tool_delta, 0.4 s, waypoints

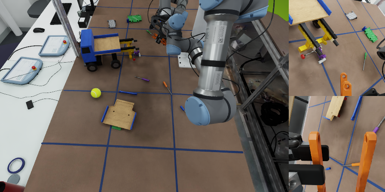R 150 746 971, 3 64 -77, -22 75 62, 61. L 94 694 971, -21 74 64, 47 -50 73, 33. Camera 998, 0 82 57, 100 0 0

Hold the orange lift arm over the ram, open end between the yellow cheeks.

R500500500500500500460 L499501478500500500501
